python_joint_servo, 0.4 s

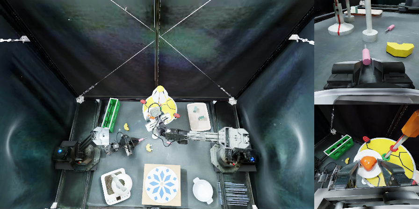R joints -8 10 2 -58 52 79, 206 23 248, 73 41 -54, 50 -86 3, 53. L joints 9 34 66 -13 -86 -1, 105 115 12, 36 -90 -26, -93 -37 -1, 12. Camera -204 -2 1250, 43 0 -90, 1 -100 1
right.servo_j([-0.140, 0.176, 0.038, -1.010, 0.914, 1.375])
right.gripper.move(0.053)
left.servo_j([0.151, 0.586, 1.160, -0.232, -1.507, -0.023])
left.gripper.move(0.012)

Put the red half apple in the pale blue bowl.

right.servo_j([-0.094, 0.105, 0.045, -0.975, 0.970, 1.305])
right.gripper.move(0.048)
left.servo_j([0.144, 0.588, 1.154, -0.240, -1.492, -0.034])
left.gripper.move(0.007)
